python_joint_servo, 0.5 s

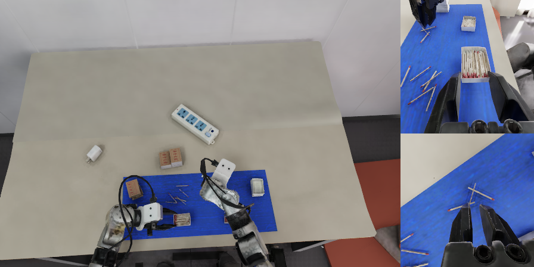R joints -54 -1 17 29 88 35 -91, 352 -48 30, 34 -19 -92, -48 -88 1, 11. L joints -16 46 -12 2 -19 9 -75, 242 90 55, 5 -88 -48, -100 -6 1, 31. Camera 60 19 1020, 44 -1 -90, 0 -100 1
right.servo_j([-0.938, -0.025, 0.290, 0.502, 1.542, 0.616, -1.581])
right.gripper.move(0.011)
left.servo_j([-0.276, 0.801, -0.206, 0.034, -0.326, 0.153, -1.316])
left.gripper.move(0.031)

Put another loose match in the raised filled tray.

right.servo_j([-0.971, -0.033, 0.299, 0.599, 1.514, 0.608, -1.491])
right.gripper.move(0.013)
left.gripper.move(0.030)
